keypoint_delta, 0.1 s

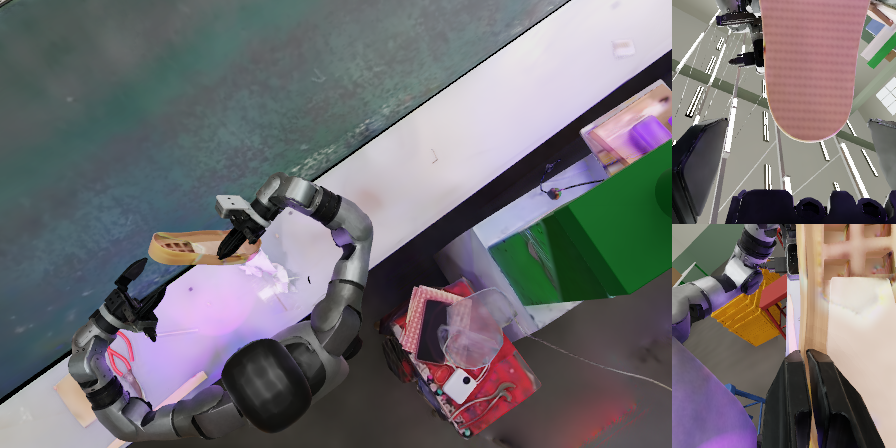R -224 1234 134, -67 22 -71, -49 59 65, 3. L -349 1202 89, 67 -9 73, -61 50 62, 81. Camera 1468, 0 99 15, 100 0 0

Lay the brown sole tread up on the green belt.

R498492497500496499503490493 L498497500499500500500501500
